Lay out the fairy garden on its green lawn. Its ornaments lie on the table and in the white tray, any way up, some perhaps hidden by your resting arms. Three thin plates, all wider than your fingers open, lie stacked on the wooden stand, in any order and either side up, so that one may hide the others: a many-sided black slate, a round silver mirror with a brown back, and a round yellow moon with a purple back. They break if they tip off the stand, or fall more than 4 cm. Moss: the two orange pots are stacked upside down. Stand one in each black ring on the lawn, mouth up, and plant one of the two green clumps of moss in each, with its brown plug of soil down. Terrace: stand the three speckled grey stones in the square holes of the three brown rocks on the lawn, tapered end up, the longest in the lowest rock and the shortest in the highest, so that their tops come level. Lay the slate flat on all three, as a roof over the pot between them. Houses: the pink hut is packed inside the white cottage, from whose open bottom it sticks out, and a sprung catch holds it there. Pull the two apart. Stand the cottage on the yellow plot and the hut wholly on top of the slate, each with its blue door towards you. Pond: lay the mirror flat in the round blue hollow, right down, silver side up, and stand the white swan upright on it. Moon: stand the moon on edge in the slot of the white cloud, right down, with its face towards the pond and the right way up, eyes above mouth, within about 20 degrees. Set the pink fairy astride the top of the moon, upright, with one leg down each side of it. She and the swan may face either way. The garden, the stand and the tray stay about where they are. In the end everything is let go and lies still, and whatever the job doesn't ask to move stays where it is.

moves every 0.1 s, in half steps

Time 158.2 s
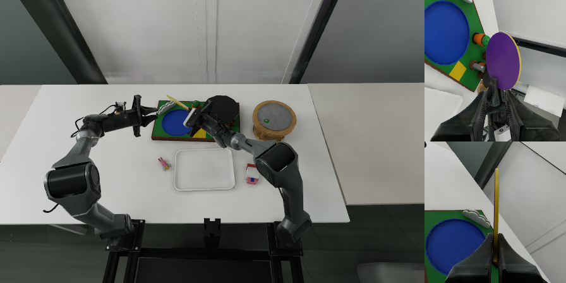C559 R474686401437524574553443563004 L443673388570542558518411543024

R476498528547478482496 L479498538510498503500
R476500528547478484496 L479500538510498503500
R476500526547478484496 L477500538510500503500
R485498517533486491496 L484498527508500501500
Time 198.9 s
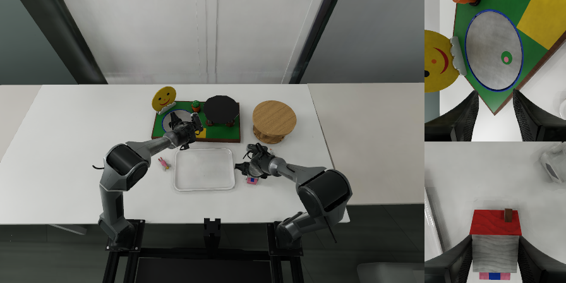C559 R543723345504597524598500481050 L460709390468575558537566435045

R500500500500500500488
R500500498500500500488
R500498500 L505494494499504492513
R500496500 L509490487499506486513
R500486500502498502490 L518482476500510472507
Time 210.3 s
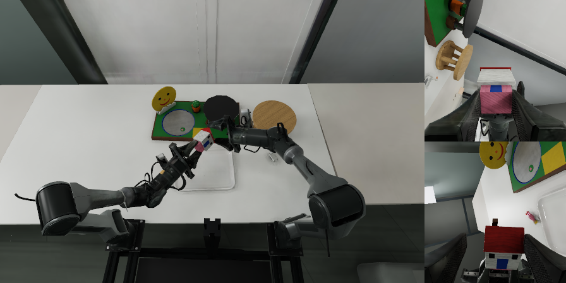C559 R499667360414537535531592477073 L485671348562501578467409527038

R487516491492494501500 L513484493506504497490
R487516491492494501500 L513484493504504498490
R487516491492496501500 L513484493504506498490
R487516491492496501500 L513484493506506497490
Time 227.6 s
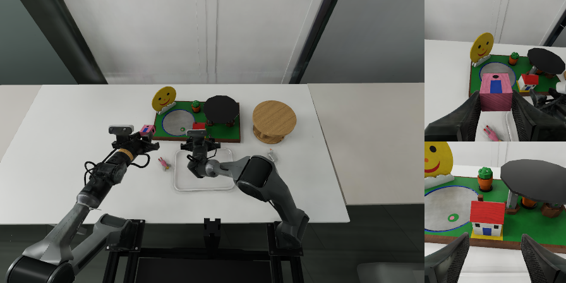C559 R488708381500550587600497502066 L440671361521545587597483486038

R553480445495494508500 L516506505507512511490
R553482441493492513500 L518506504507512511490
R553482439488494521500 L520508504509512511490
R551480437484494529500 L522508504511514511490
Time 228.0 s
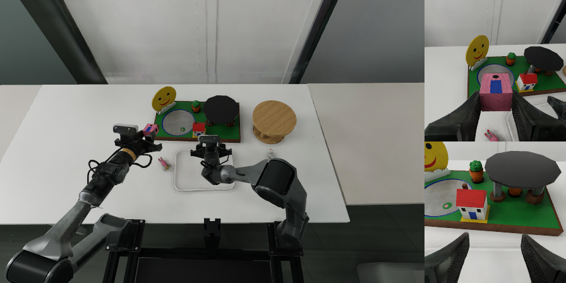C559 R497706372495554584600502504066 L442671362523544587597488481038

R538482453488496527500 L518506502509512509490
R535480459487500531500 L518504504509512511490
R537476463485502537500 L523506506511514513490
R537472463484504542491 L525506506513516515490
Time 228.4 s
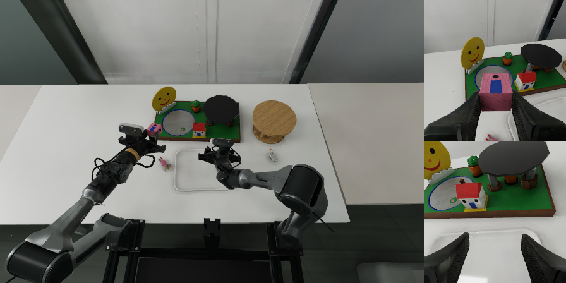C559 R504703362482560578597524504065 L445673363526542587596495474038

R533472465482506546491 L527506508513516515490
R528474471482508546495 L527506508513516515490
R524472474482508546500 L529504508513516515490
R520472476482510544500 L529504506515516515490
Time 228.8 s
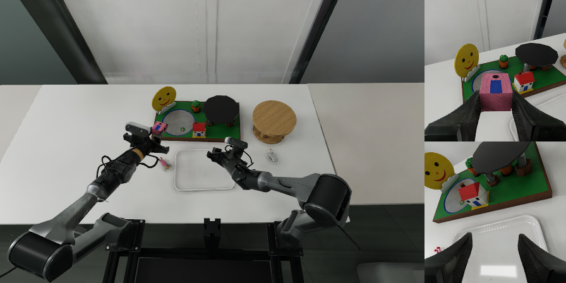C559 R508699358471562573589545497059 L449674365529539588594503467038

R518472478480510544500 L529504506515516515490
R517470482480510544500 L529506506515516515490
R517470484480510544500 L529506506515516515490
R513470487478510544500 L529506506515516515490
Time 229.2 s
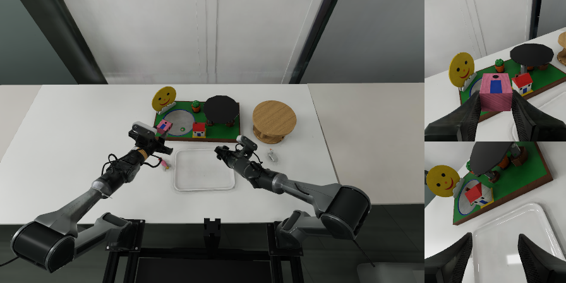C559 R511694354459561568572567483058 L453674367534534588590514459038

R511470487478510542500 L529506506515516515490
R507468489478510542500 L531506505515516515490
R505468492476512542500 L531506505515516513490
R501466494474512542500 L531506505515516513490
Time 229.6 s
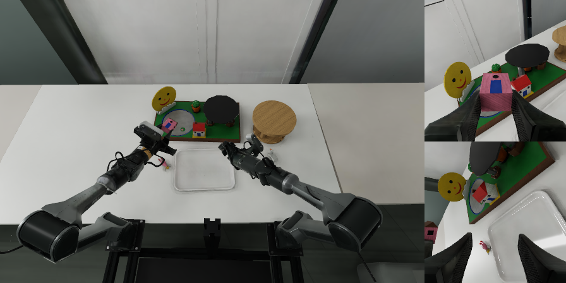C559 R512689353449559563554579470058 L458675369539530587585524454038

R500466496472510543500 L530508503515516513490
R496462500469508541500 L532508503515516513490
R491456507471504539500 L532508503515514515490
R485452513469502537500 L533508505515514513490
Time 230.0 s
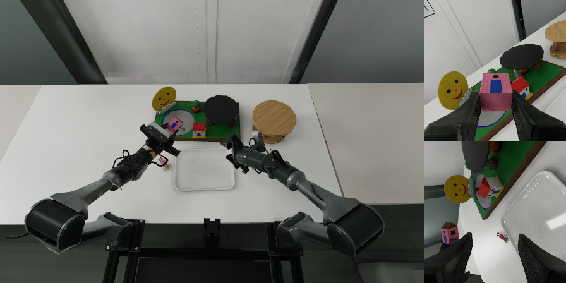C559 R511685353439556556533582453058 L463677370544527586579534449038

R479454518469498533500 L531508505517514513490
R472460529464492527500 L531506507517514511490
R467462537462488523500 L533504507517514511490
R458468550465480513500 L535506507517516511490
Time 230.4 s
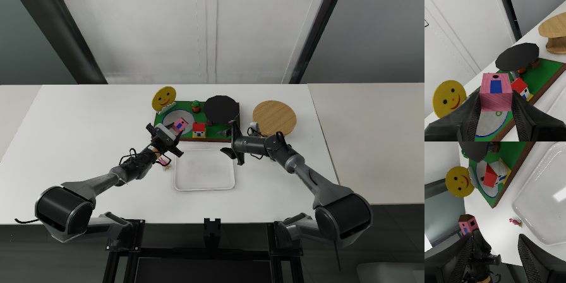C559 R507679358429556544523576440058 L466679372547525585574542447038

R453474556468474505500 L535504507519516510490
R467484541480480500500 L526498504515512507490
R470494543489478493500 L526498504515510507490
R464498553495474486500 L529500506515510507490
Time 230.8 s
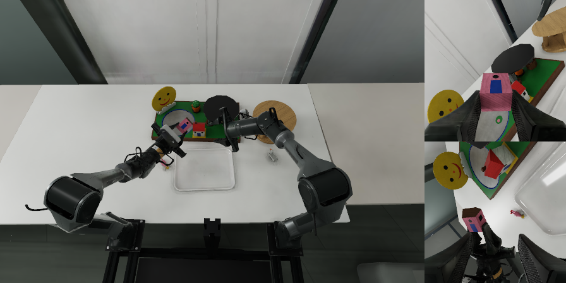C559 R499676367424561525532567433058 L471682373552522583567550445038

R468498549497478486500 L525500506514510505490
R464506549505476484500 L527504506514510505490
R458512552510474479500 L531506507517512507490
R467508539509480485500 L524504504512510505490
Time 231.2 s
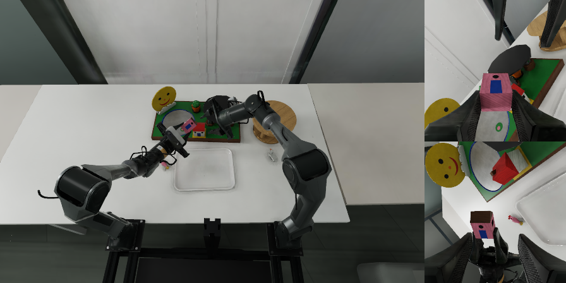C559 R492678376428567516547565440058 L474685375555520581562556445038

R469516531509486487500 L526504504512510505490
R466520525507490491500 L526504504512510505490
R472516523507492493500 L522502502512510505490
R473516516506496497500 L518498498510508503490
